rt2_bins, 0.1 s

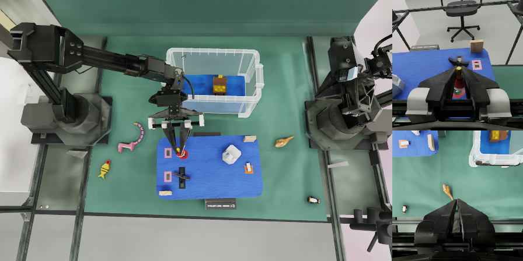R -28 -272 311, 0 43 -91, 100 1 0, 0. L -150 87 211, -96 -8 -27, -6 100 -8, 5. Camera -302 24 873, 30 2 -95, 2 -100 -1

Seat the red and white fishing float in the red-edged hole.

0 128 128 128 128 128 128 255 128 126 125 131 128 128 255
